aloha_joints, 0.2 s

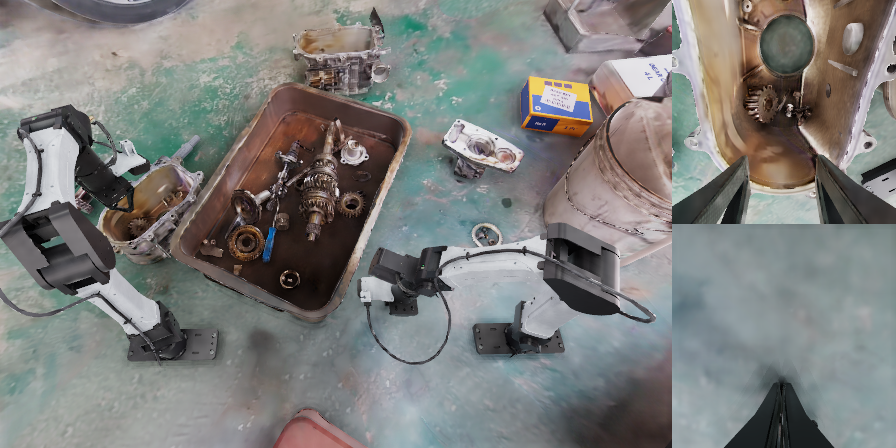R joints 70 95 48 -30 -5 -20, 91 -107 15, 0 23 -97, 100 1 0, 4. L joints 21 99 93 -84 0 57, 291 511 178, -1 0 -100, -58 -81 1, 44. Camera -170 23 928, 47 0 -88, -2 -100 0
[0.366, 1.736, 1.628, -1.471, 0.000, 0.991, 0.45, 1.225, 1.659, 0.832, -0.524, -0.082, -0.346, 0.04]

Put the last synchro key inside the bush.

[0.366, 1.736, 1.628, -1.471, 0.000, 0.991, 0.44, 1.225, 1.627, 0.830, -0.529, -0.080, -0.340, 0.00]
